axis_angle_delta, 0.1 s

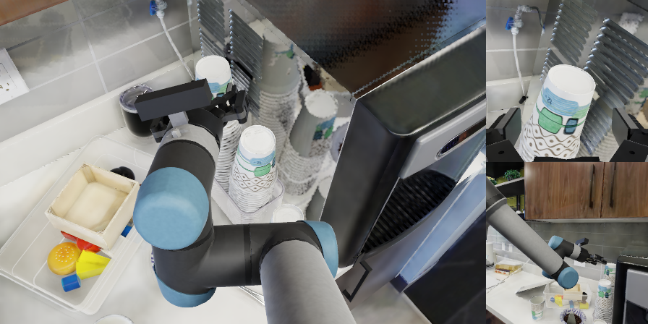R 580 -234 356, 72 -58 -38, -50 -82 28, 74. Camera 145 -5 895, 46 -32 -83, -57 -82 0

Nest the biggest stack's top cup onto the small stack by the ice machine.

position: 0.3 -0.8 0.0; rotation: 0.54 -0.78 0.32 6.3; gripper: 7.4
